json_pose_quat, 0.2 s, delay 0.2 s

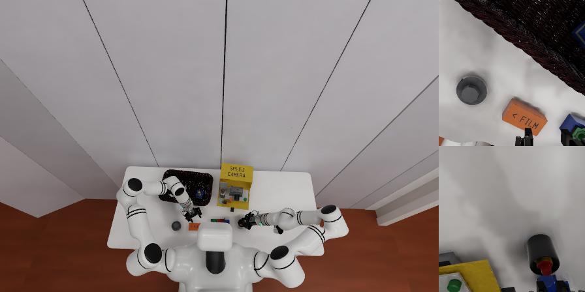R 248 -140 92, 15 50 -85, -96 28 0, 18. L 254 121 100, -16 -22 -96, 50 -86 11, 43. Camera -96 -8 1435, 52 1 -85, 4 -100 1
{"right": {"position": [0.248, -0.140, 0.092], "rotation": [0.218, -0.578, 0.769, 0.164], "gripper": 0.018}, "left": {"position": [0.254, 0.121, 0.100], "rotation": [0.085, 0.959, 0.249, -0.106], "gripper": 0.043}}

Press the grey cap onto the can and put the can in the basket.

{"left": {"position": [0.238, 0.225, 0.101], "rotation": [0.119, 0.870, 0.435, -0.200]}}
